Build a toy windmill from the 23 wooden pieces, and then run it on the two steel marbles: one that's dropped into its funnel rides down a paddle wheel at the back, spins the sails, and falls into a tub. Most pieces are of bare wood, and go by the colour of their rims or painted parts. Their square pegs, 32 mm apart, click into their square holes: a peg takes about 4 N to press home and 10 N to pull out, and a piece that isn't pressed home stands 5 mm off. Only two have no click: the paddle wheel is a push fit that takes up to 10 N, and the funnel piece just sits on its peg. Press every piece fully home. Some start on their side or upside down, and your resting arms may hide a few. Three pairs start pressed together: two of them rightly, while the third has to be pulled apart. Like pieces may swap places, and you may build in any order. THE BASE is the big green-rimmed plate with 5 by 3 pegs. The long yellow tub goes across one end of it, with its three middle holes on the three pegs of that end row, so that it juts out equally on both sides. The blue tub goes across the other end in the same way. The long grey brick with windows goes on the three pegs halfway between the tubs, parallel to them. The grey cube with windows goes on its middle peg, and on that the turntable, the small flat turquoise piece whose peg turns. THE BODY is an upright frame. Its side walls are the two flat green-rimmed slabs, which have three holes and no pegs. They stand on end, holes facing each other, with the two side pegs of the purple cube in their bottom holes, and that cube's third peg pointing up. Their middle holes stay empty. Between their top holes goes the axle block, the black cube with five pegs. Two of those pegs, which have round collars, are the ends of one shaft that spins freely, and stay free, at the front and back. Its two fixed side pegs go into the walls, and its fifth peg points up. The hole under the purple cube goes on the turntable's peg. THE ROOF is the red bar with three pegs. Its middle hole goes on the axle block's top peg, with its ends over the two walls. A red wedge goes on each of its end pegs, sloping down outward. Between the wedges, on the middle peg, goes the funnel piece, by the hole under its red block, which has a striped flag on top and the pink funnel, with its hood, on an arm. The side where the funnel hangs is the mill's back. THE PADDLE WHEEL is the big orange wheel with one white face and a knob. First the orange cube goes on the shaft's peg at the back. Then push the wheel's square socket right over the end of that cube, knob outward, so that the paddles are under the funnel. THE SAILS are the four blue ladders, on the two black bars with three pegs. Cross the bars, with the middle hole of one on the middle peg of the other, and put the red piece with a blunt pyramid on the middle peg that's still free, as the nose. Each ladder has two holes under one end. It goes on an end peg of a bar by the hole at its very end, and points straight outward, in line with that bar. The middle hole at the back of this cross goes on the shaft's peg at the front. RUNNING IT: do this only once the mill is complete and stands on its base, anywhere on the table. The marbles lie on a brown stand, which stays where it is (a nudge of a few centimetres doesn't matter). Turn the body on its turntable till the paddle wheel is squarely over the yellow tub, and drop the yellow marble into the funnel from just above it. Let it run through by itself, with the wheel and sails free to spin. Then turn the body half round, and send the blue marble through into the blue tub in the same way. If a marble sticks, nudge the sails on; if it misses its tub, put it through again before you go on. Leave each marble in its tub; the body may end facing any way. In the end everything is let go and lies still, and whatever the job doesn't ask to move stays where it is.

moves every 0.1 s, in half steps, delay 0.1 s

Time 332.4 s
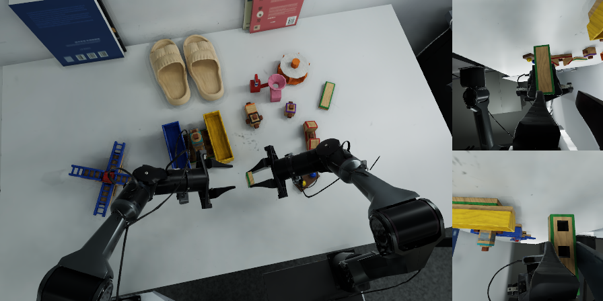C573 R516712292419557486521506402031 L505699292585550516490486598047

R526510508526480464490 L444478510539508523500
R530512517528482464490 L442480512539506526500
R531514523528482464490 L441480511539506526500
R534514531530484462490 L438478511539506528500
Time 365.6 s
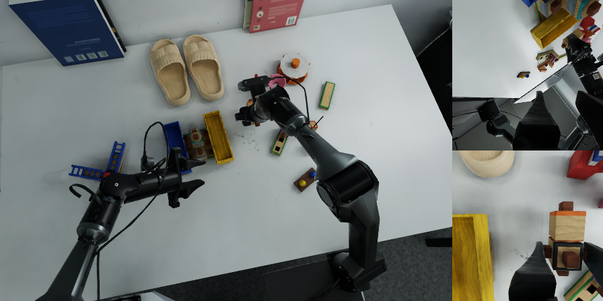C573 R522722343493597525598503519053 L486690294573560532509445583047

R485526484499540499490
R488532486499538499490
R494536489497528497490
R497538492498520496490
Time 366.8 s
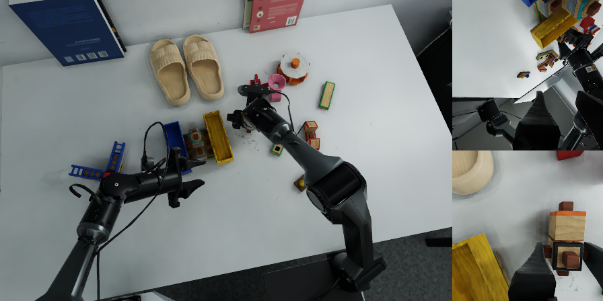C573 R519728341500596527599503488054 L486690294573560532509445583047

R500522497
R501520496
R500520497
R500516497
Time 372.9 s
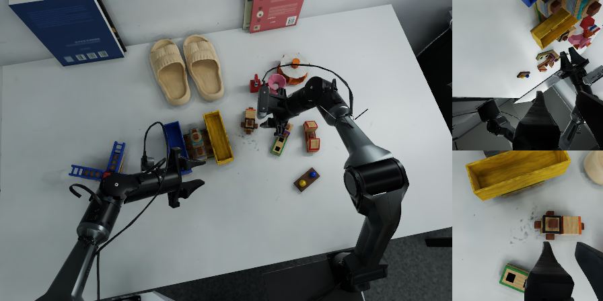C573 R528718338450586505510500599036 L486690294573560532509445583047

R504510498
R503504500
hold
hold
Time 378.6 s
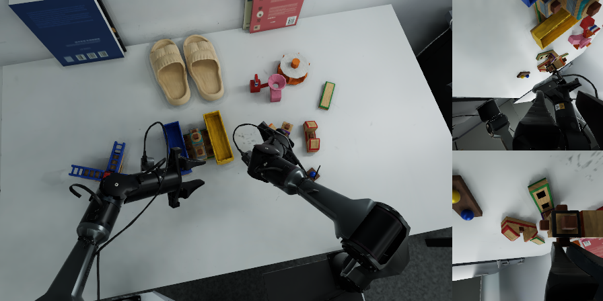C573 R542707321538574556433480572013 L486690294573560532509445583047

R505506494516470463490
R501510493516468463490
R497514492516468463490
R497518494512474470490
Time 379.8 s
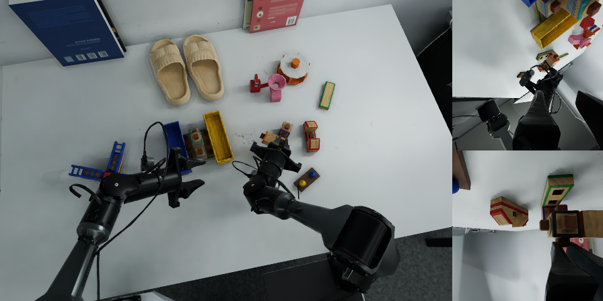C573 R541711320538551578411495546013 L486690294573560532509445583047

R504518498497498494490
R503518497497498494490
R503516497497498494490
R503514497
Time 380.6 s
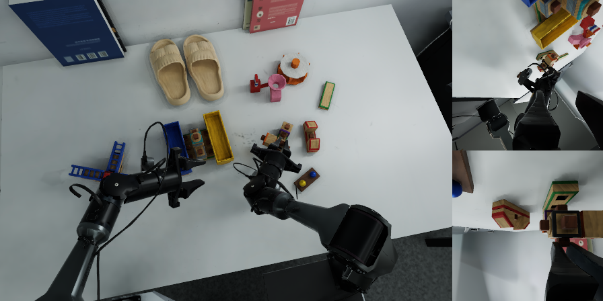C573 R542713320538551577411498545013 L486690294573560532509445583047

hold
R499504499
R494506497
R496508499
R497508500
R497506500
R499504499
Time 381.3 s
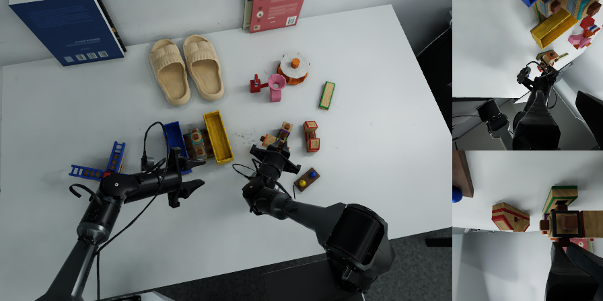C573 R542714320539551577411499545013 L486690294573560532509445583047

hold
hold
hold
hold
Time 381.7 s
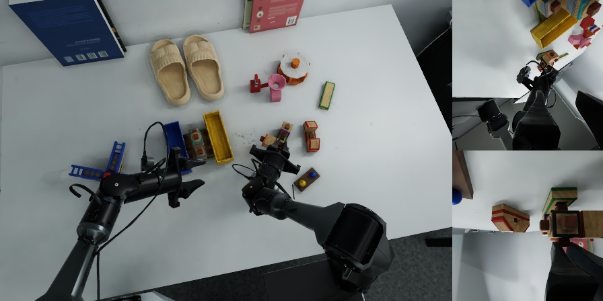C573 R542715320539551577411498546013 L486690294573560532509445583047

R500504500
R500506500
R500508500
R500508500
R500508500
R500510500
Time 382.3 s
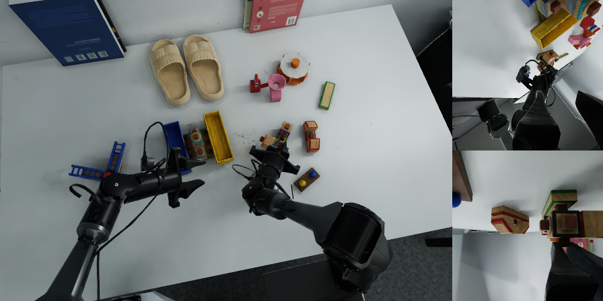C573 R541715320538550577411498545013 L486690294573560532509445583047

R501514501497498500490
R504518504497496500490
R503532497492496500490
R501538493489498503490
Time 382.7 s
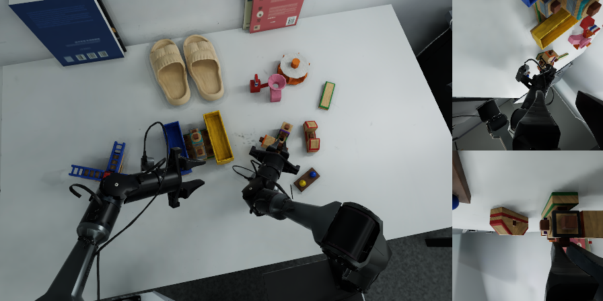C573 R541717320537550578410498544013 L486690294573560532509445583047

R504538490489502503490
R503536491489502503490
R505532491490502502490
R505530491490500502490
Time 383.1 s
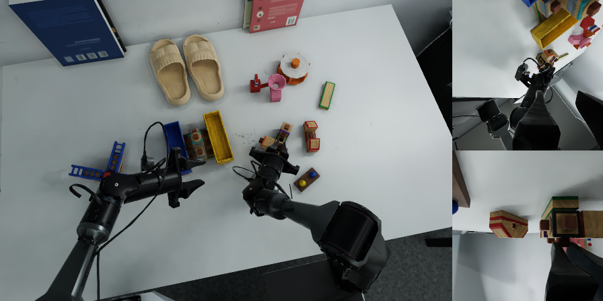C573 R541718320537551578410498544013 L486690294573560532509445583047

R505528491490500502490
R504510498494500500490
R503492506501500499490
R503492506
R502496504
R502496504
R502496504
R502496504
R502496504
R502496504
R502496504
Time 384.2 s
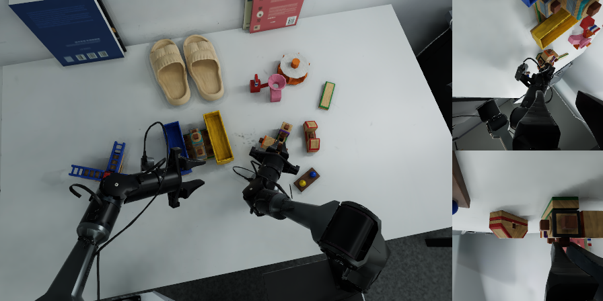C573 R541718320537551578410498543013 L486690294573560532509445583047

R500498503
R500498503
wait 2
R499498499500498500490
R499500499500498500518
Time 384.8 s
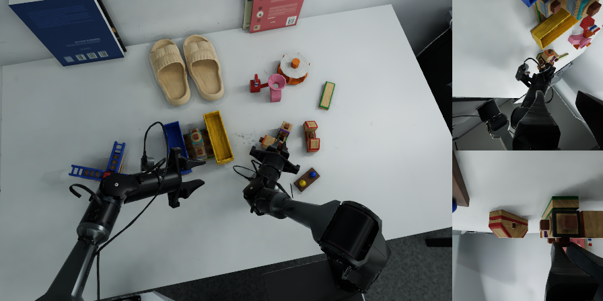C573 R541718320537551578410498543013 L486690294573560532509445583047

R499500499500498500518
R499500499500498500512
hold
hold
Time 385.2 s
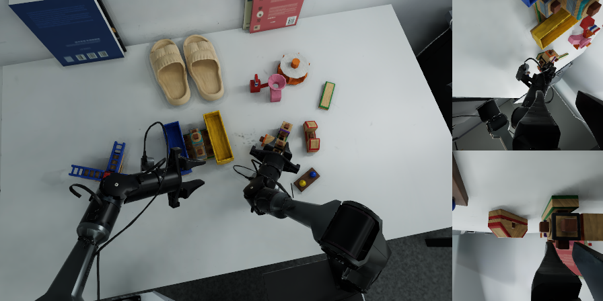C573 R541718321536551578410498543029 L486690294573560532509445583047

hold
R488466469
R477430443
R483438451
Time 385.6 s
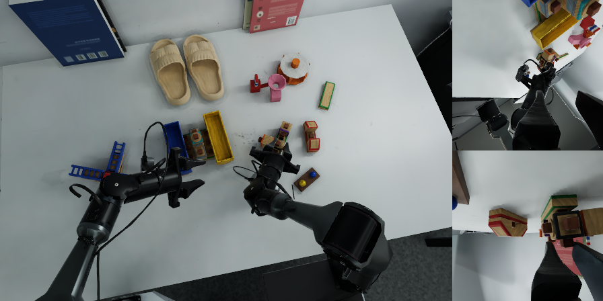C573 R540716319535551578409498542029 L486690294573560532509445583047

R498460473
R504480493501506499500
R504486498
R503486500
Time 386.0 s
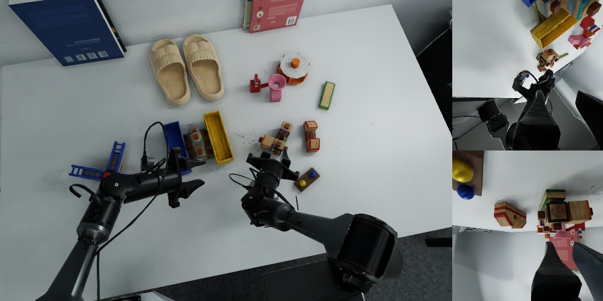C573 R538711314534552578409499540029 L486690294573560532509445583047

R501484501503504500500
R501488501
R500492500
hold
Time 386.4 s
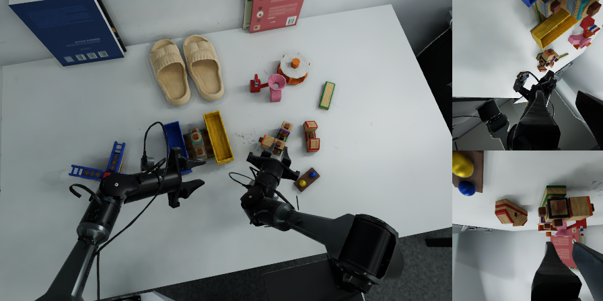C573 R538709314536551578409499542029 L486690294573560532509445583047

hold
hold
hold
R502512513496502496500
R505520524494502492500
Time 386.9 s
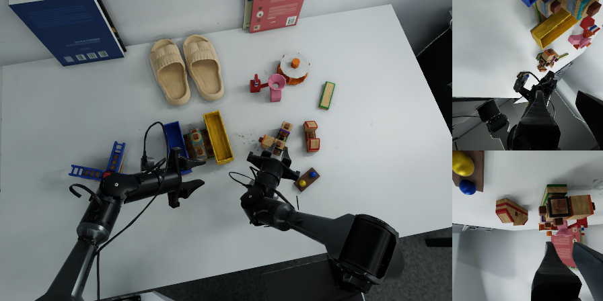C573 R538709314536551578409499542029 L486690294573560532509445583047

R504528528491502489500
R506528520493500490500
R505526518494500495500
R505526515496500496500
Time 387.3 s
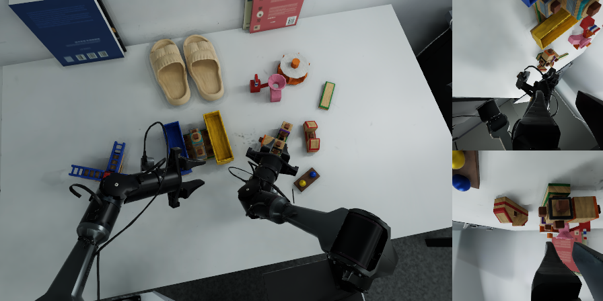C573 R539711317539552576410504543029 L486690294573560532509445583047

R503528517
R500524514
R500522514
R502522515
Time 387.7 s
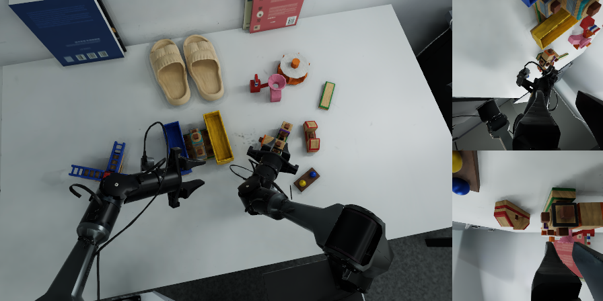C573 R540714319541552575411506544029 L486690294573560532509445583047

R502524515
R502522513
R500518508
R500514506
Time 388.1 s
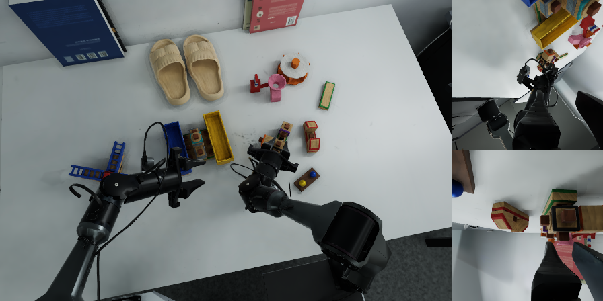C573 R540715320540552575410506544029 L486690294573560532509445583047

R500512506499498499471
R500512506499498499471
R500510503499498499486
R500510503497498500489
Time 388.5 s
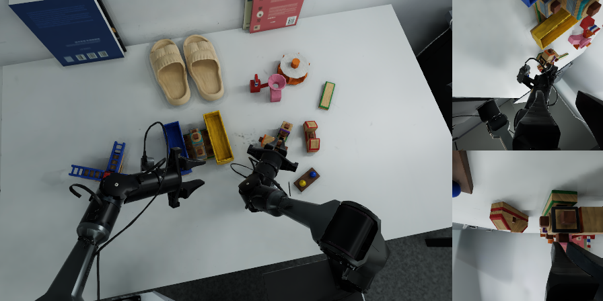C573 R540716321540552575410507543012 L486690294573560532509445583047

R501508501497498500488
R500508500497500500488
R499508499
R500508497
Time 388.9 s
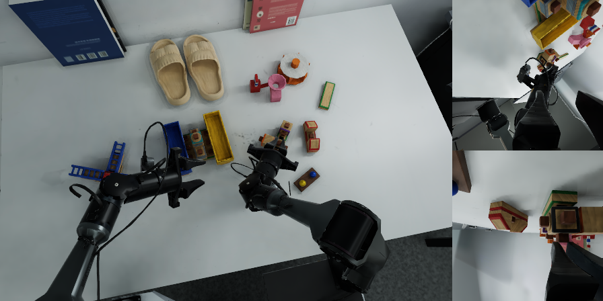C573 R540716321540552576410506543012 L486690294573560532509445583047

R500506497
R499506499
R499506499
R499506499
R501504499
R501504499
R501504499
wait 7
R504504498502500510490
R510506498505500518490
R510518493501500517490
R505526488495500512490
R504526487493500504490
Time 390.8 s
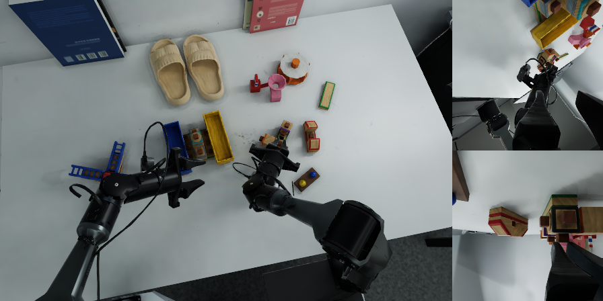C573 R541717321538553576410501544012 L486690294573560532509445583047

R502530486490500505490
R502534483489498503490
R504538481489498503490
R502542480486498503490
R501546479485498505490
R501548479485498505490
R501548479485498505490
R501548479485498505490
R501548479485498505490
R501546479485498505490
R501546479485498505490
R501548479485498505490
R501548479485498505490
R501546479485498505490
R501546479485498505490
R501546479485498505490
R501548479485498505490
R501546479485498505490
R501546479485498505490
R500500500500500500490
hold
R503508497
R503508497
R503502497
R503498500501500499490
R503498500501500499518
R503498500500500500518
R503498500500502500513
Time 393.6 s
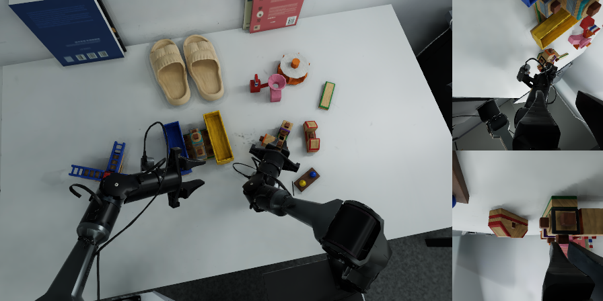C573 R541718321537554576410500544022 L486690294573560532509445583047

R506486500
R506486500
R504486498
R504488498
R492452473
R480418448
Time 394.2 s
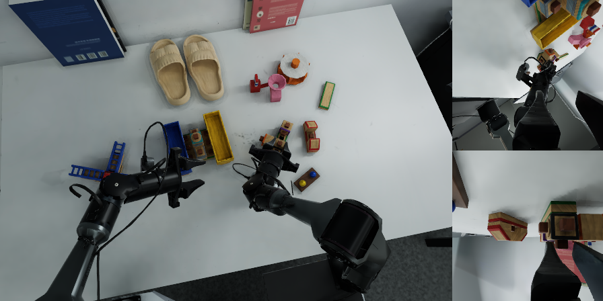C573 R541719321537555575410500544029 L486690294573560532509445583047

R481428455
R485452478
R493474496
R496480502
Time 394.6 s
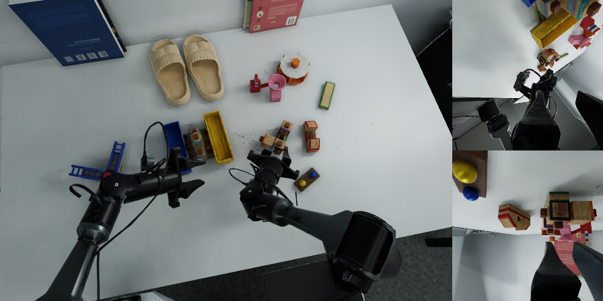C573 R539711314538555574411501545029 L486690294573560532509445583047

R493480502
R493480502
R494484503
R496490502
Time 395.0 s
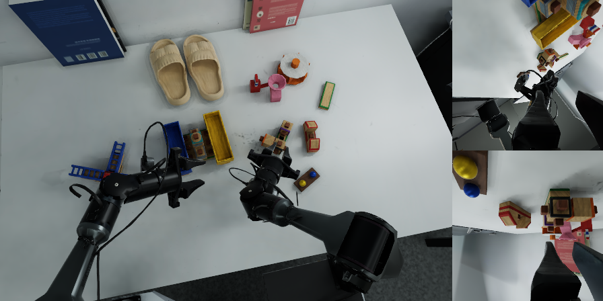C573 R539710314539554574411501546029 L486690294573560532509445583047

R496494502
hold
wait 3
R505496510503510511500
R509492519504522523500
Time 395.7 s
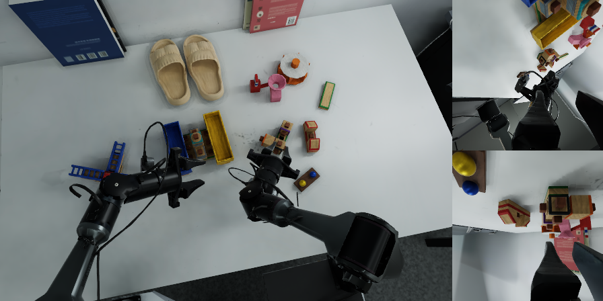C573 R539709315538554575411500546029 L486690294573560532509445583047

R512492525505530532500
R516496526504536537500
R516500523506538538500
R514500524506538538500
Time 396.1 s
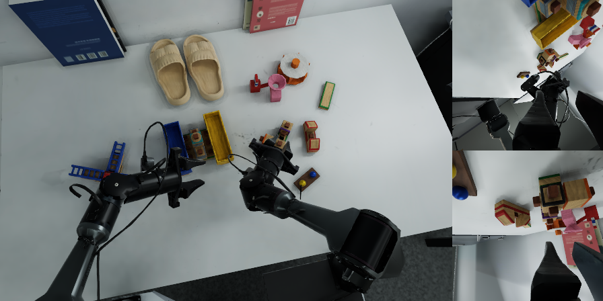C573 R540707318540556572418488555029 L486690294573560532509445583047

R514504524506538538506
R515506525503538538506
R515510525503538538500
R514512526504536537500
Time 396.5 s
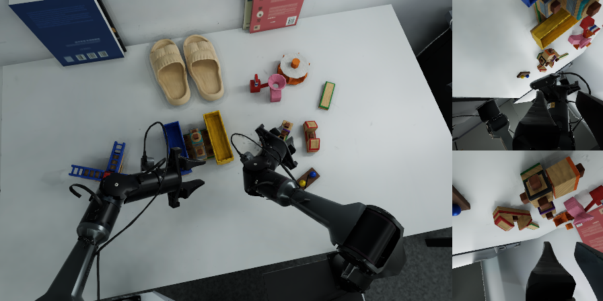C573 R542704323543561566437468571035 L486690294573560532509445583047

R511514527504536537500
R511516527504538537500
R511516529506538538500
R511516529506538538505
